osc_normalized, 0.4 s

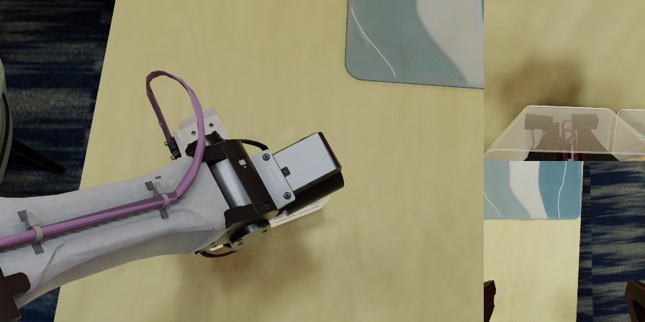R 279 -358 305, 48 -1 -88, 0 -100 1, 90. L 228 21 23, 26 10 -96, 47 -88 3, 12. Camera 60 -12 789, 27 2 -96, 6 -100 0

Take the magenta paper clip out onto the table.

[0.000, 0.000, 0.000, 0.000, 0.000, 0.000, -1.00, 0.000, 0.010, -0.006, 0.016, -0.010, 0.001, 1.00]
